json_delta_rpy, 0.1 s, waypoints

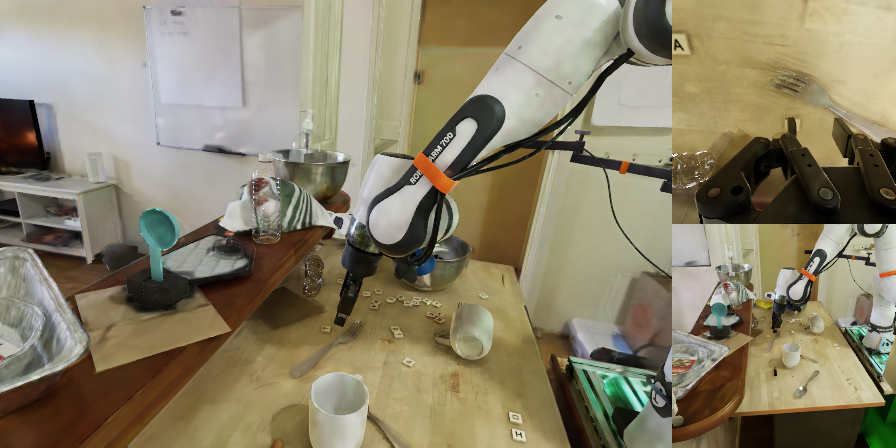R 565 -95 57, 23 2 -97, -13 99 -1, 41. Camera 408 570 497, 25 -91 -34, -96 -28 5

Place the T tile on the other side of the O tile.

{"arm": {"position": {"x": 34.9, "y": -12.8, "z": -24.0}, "rotation": {"roll": 0.5, "pitch": -0.5, "yaw": 1.2}}}
